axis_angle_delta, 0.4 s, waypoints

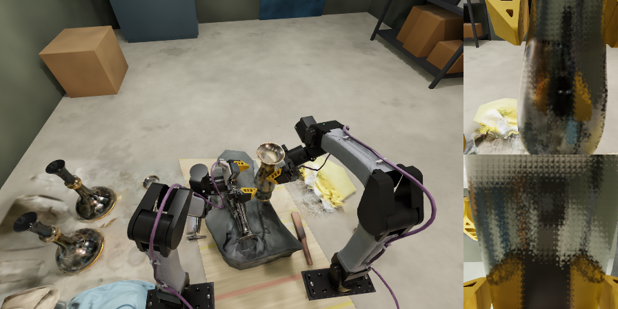R 306 -64 543, -7 88 -47, -100 -8 -1, 58. L 316 -10 490, 12 -99 -1, -99 -12 1, 92. Camera -86 77 1118, 64 -4 -77, -10 -99 -3

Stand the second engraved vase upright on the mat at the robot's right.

right position: 0.3 -14.4 -3.5; rotation: 0.19 0.08 -0.98 19.7; gripper: 1.8
left position: 2.7 15.1 -4.8; rotation: 0.09 0.44 0.89 19.3; gripper: 9.3
